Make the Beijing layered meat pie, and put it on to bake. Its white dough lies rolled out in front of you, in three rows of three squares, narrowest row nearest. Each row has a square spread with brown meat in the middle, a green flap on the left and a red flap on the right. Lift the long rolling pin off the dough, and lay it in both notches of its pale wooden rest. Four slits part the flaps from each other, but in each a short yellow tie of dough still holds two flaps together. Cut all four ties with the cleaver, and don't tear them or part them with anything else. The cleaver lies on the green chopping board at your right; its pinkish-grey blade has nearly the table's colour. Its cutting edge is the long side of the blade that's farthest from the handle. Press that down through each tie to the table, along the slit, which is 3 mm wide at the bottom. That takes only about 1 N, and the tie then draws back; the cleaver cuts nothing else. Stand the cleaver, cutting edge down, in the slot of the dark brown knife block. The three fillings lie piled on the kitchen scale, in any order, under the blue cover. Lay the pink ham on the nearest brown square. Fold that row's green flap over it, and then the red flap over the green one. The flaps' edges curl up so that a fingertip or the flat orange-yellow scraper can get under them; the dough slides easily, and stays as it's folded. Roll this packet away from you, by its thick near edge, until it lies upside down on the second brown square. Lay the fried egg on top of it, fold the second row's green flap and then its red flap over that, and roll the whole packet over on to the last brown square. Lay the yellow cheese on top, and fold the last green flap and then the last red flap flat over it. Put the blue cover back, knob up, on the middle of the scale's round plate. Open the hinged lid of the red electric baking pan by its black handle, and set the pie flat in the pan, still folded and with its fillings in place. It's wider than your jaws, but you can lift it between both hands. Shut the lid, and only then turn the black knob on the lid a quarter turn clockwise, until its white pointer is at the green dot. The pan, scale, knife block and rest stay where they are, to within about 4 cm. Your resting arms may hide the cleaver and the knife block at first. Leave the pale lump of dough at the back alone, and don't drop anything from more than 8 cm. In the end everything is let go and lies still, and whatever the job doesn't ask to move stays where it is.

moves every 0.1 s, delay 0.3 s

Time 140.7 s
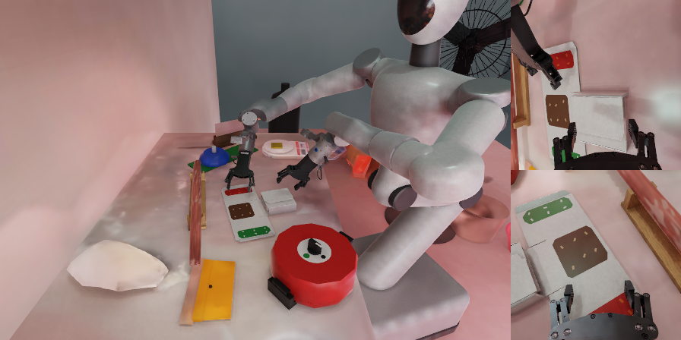C530 R484656478484564425402498520069e555594577 L525647472446582518584551521070e590581388

Le496492501
L498499498
hold
hold
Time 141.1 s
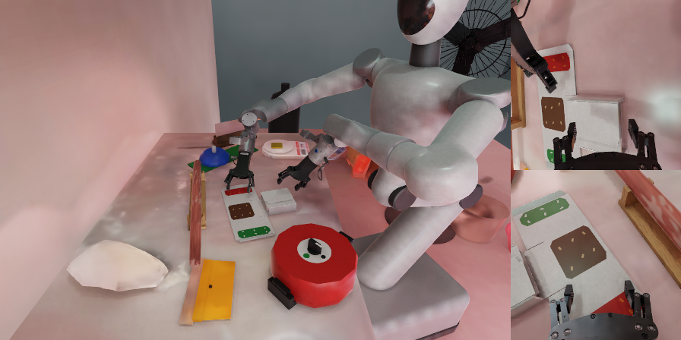C530 R483656478483564425403500522069e555595577 L526648473446582517583551522070e589582389

R503509500 L496512501
R504519501 L493524502
R504521502 L495526501
R503516501 L496520499
R502511502 L496513499e495494503
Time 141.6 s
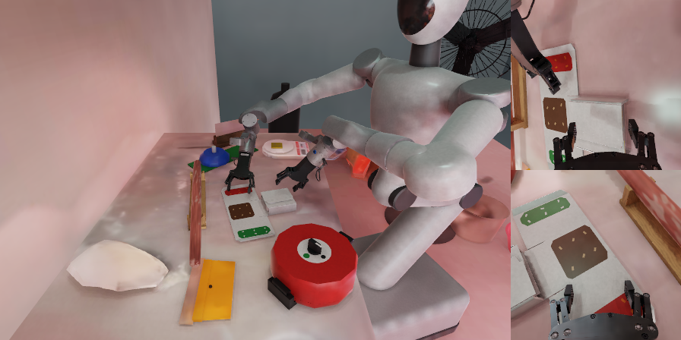C530 R484658478483564425403501522069e555595577 L524651473445582517583552522070e588582390

R504512503 L496509499e494491503
R506514505 L492503497
R507516506 L492502497
R507516506 L492501498
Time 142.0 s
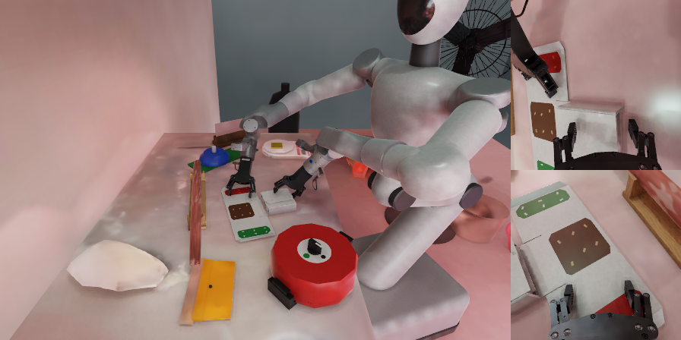C530 R484662478483563424402500522069e556597576 L522658474446582517583551522070e587583392

R507515506 L491501497
R507515506503500498500 L493500498
R507516506503500498500 L492498497e495489502
R507516506503500498500 L492495496e495487502
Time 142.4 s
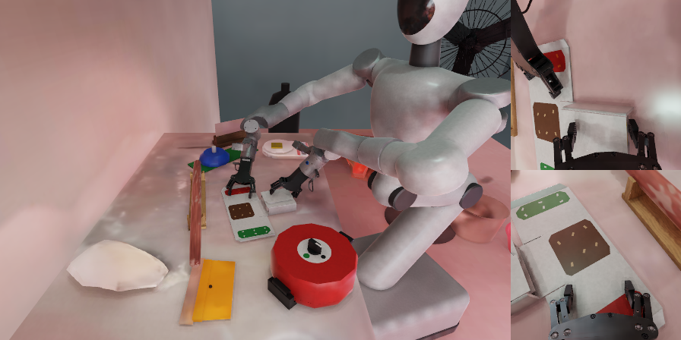C530 R484662478482561423403499522070e556597576 L519659473446582517583550522071e586581393

R507515506503499498500 L492492496
R507515506503499498500 L492487496
R507516506503500498500 L491484497
R507516506503500498500 L490481497
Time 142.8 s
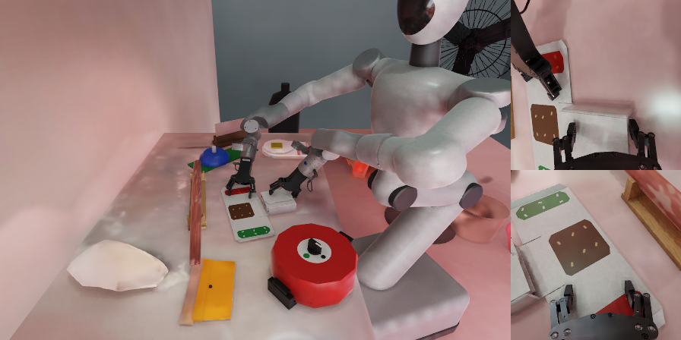C530 R484662478482561423403499523070e556597576 L519659473447583518584549522071e585578393

R507515506503500498500 L489479496
R507515506503499498500 L487477496e498480499
R507516506503499498500 L485477495e497478500
R507516506503500498500 L483477494499500503500
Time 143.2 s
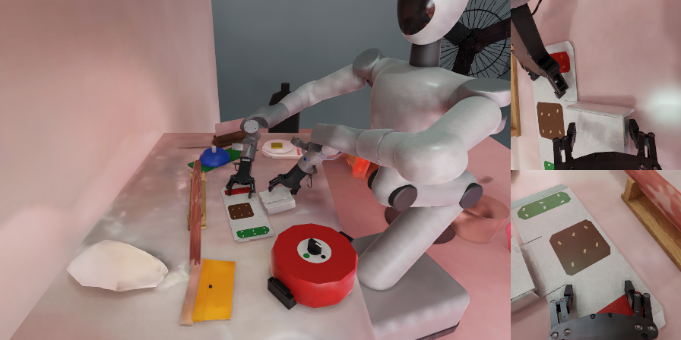C530 R484662477482561423403499523070e556598576 L518655473448583517585549521071e584574393

R507515507504500498500 L482478494
R508516507504499498500 L480479494
R508516506504499498500 L479480493
R508516507504500498500 L476481492
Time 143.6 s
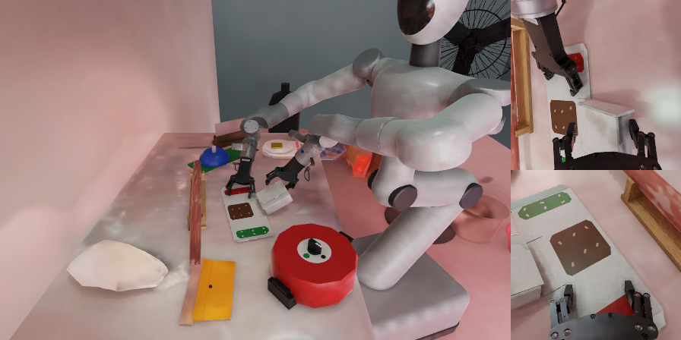C530 R484662477482561423403499523070e556598576 L515648472448583518585549521071e584567393

R507516507503500498500 L475483492
R508516506503499498500 L475487491
R508516506503499498500 L478492492
R508516507504500498500 L487498494
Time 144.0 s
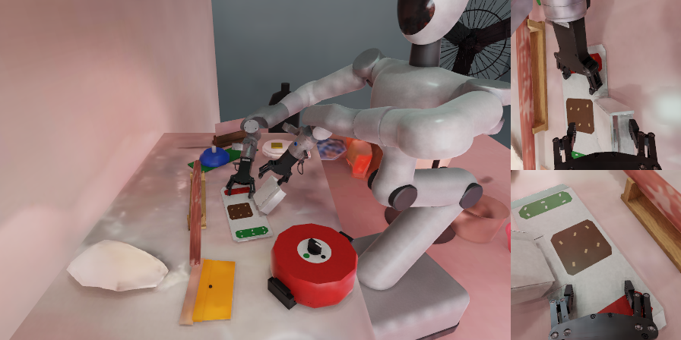C530 R484662477481561423403499523069e556598576 L509640470447583518584550521071e583562394

R508516507504500498500 L490501495
R508516506503499497500 L491501495
R508516506503499497500 L492502495
R507516507504500498500 L493502496
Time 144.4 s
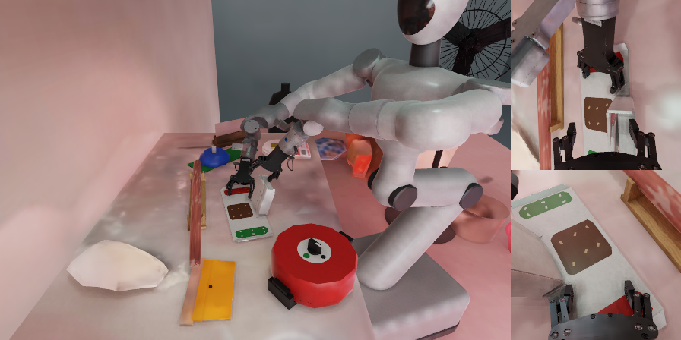C530 R484662477481561423403499523069e556598576 L501636468445582517583552522071e582559396

R507516507504500498500 L495500498
R507516506503499498500 L499497500
R507516506503499498500 L503496500
R507516507504500498500 L504495501
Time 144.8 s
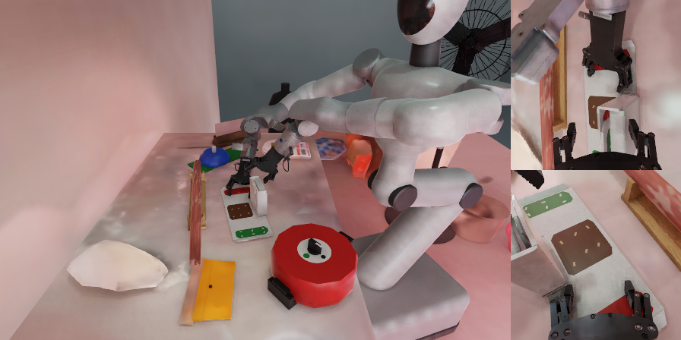C530 R484662477482561423403499523069e556598576 L497636467445582517583551522071e581558397

R507516507504500498500 L503494500
R507516507504500498500 L502495500
R507516506504500498500 L501497499
R507516506504500498500 L501499498
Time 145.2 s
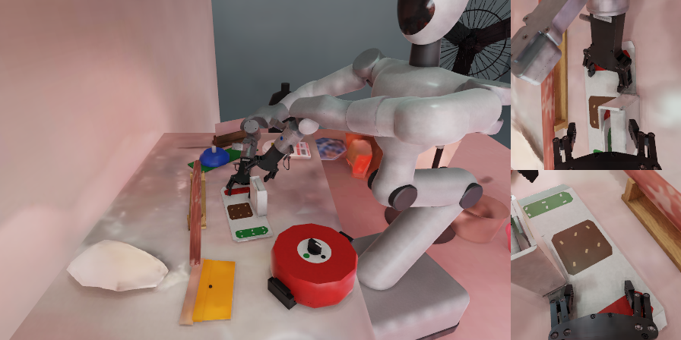C530 R484662477482561423403499522069e556598576 L498635467445582517583551521071e581557397

R507516507503499498500
R507516507503499498500
R507516507504500498500
R507516507504500498500
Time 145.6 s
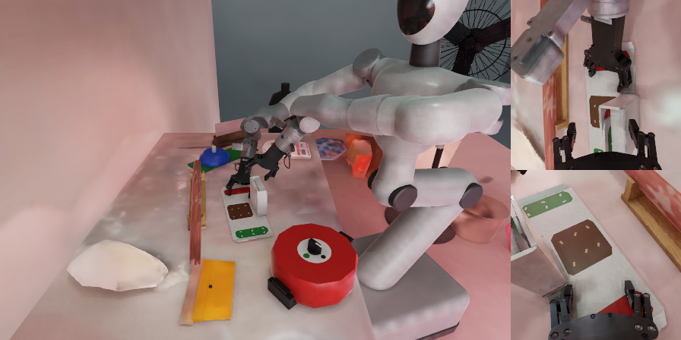C530 R484662477482561423403499523070e556598576 L498634467445582517583551521071e582557396

R507516506504500498500
R507516506503500498500
R507516507503499498500
R507516507503499498500 L507502502
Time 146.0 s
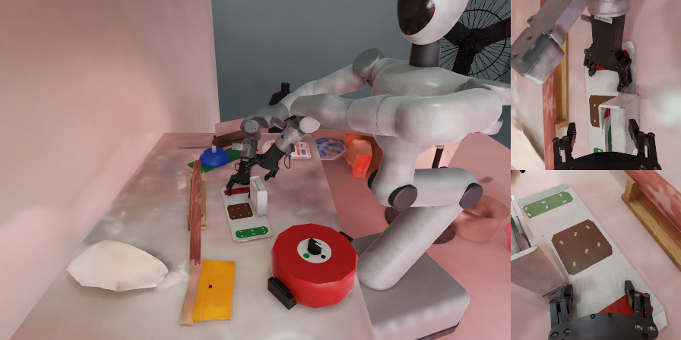C530 R484662477482561423403499523070e556598576 L499634467445582517583551522071e582557396

R507516507504500498500 L513505503
R507516507504500498500 L511515503
R507516506504500498500 L506522502
R507516506504500498500 L490516498
R507516507504500498500 L476507495
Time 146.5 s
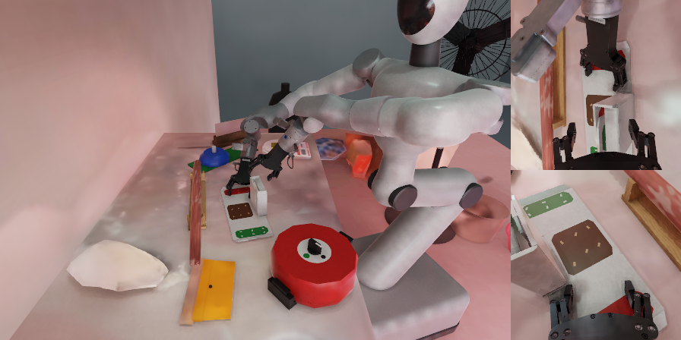C530 R484662477482561423403499522070e556598576 L501635468445582517583551522071e582558396

R507516507503499498500 L475499494
R507516507503499498500 L481496496
R507516507504500498500 L483495497
R507516507504500498500 L483496496
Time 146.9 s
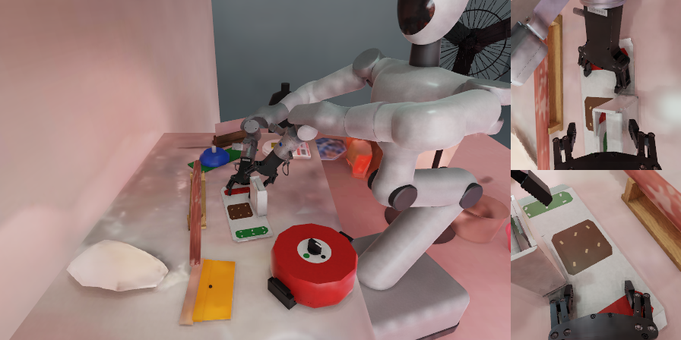C530 R484662477482561423403499522070e556598576 L497640466446582517584550522071e581560397

R507516506504500498500 L483497496
R507516506504500498500 L482499496
R507516507503500498500 L483501497e495507507
R507516507503499498500 L483502497e496508507
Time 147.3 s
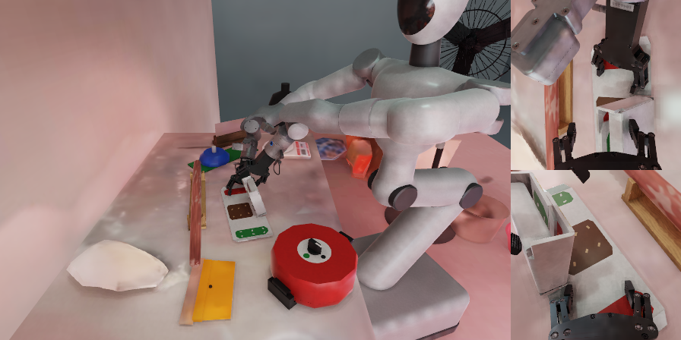C530 R484662477482561423403499522070e556598576 L490638465446582517583550522071e579559400

R501500502503499498500 L494493501
R495484497504500498500 L503482503
R495485496 L504484502
R496489496 L501494500
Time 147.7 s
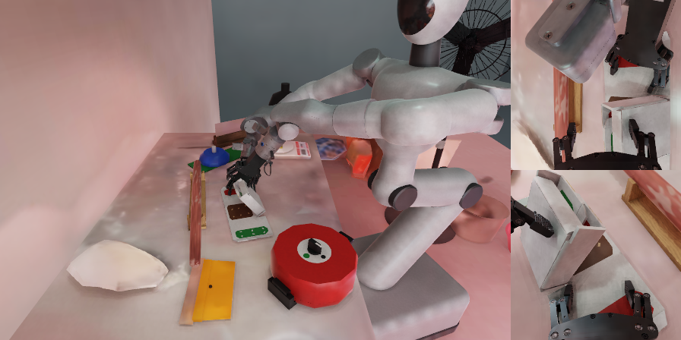C530 R484662478482561423402500522070e556597576 L484638463446582517583551522071e578560403

hold
hold
hold
hold
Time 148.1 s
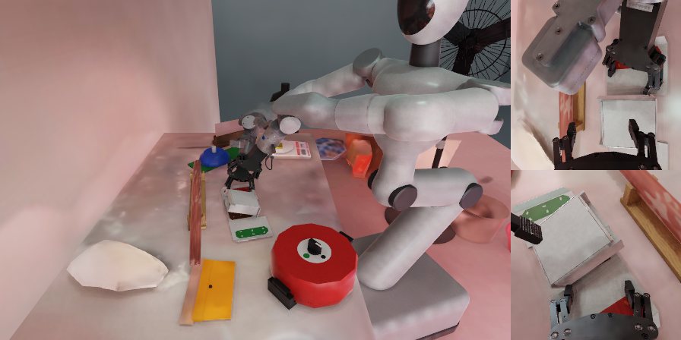C530 R484659477483564425402500522070e555596576 L485633464445582517583551522071e578558402

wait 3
R506482512501500499500 L501487495499502500500
R511464524502499499500 L502473489498505501500
R510469532504499501500 L499477487496508503500
R512485533507498500500 L500492488494509503500
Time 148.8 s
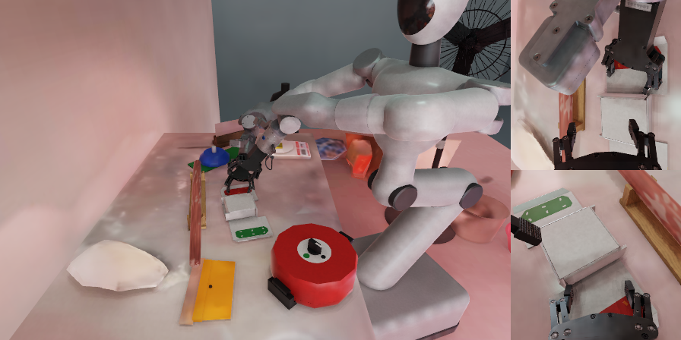C530 R484658477484564425402501522070e555595577 L485633463446582517584551521071e579557402

R514493534508498499500 L502500489494510502500
R507494521505499500500 L501499493497506501500
R508496521505498500500 L500499492497506501500
R513496528507497499500 L501500492495509502500
